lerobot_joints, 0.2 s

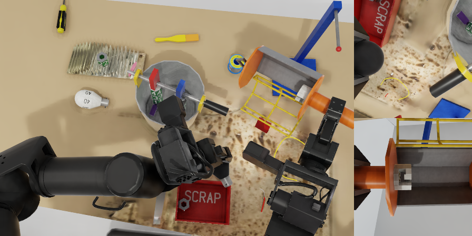R joints 4 -42 36 -139 118 62 57, 412 -283 360, 94 -35 -3, 9 17 98, 30. L joints -45 29 -71 -130 138 -23 84, 311 -71 210, 12 -42 -90, 43 -80 43, 50. Camera 159 1 1087, 27 3 -96, 10 -99 0
{"right_j1.pos": 4.0, "right_j2.pos": -41.7, "right_j3.pos": 35.8, "right_j4.pos": -139.1, "right_j5.pos": 117.9, "right_j6.pos": 61.6, "right_j7.pos": 57.3, "right_grip.pos": 28, "left_j1.pos": -45.5, "left_j2.pos": 28.6, "left_j3.pos": -70.6, "left_j4.pos": -129.5, "left_j5.pos": 138.1, "left_j6.pos": -22.7, "left_j7.pos": 84.5, "left_grip.pos": 47}

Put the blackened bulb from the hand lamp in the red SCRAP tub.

{"right_j1.pos": 4.0, "right_j2.pos": -41.7, "right_j3.pos": 35.8, "right_j4.pos": -139.1, "right_j5.pos": 117.9, "right_j6.pos": 61.6, "right_j7.pos": 57.3, "right_grip.pos": 0, "left_j1.pos": -51.0, "left_j2.pos": 24.2, "left_j3.pos": -82.0, "left_j4.pos": -122.8, "left_j5.pos": 138.4, "left_j6.pos": -19.3, "left_j7.pos": 89.9, "left_grip.pos": 8}
